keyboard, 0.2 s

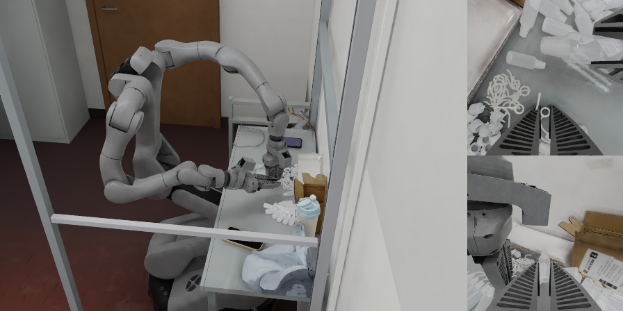R 176 1131 1458, 85 37 38, 41 -2 -91, 17. L 178 1216 1553, 0 100 -1, -88 0 -47, 15. Camera 1231, 0 56 83, 100 0 0

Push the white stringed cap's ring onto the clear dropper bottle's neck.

R> x13 L> d1 r1 s2 x6
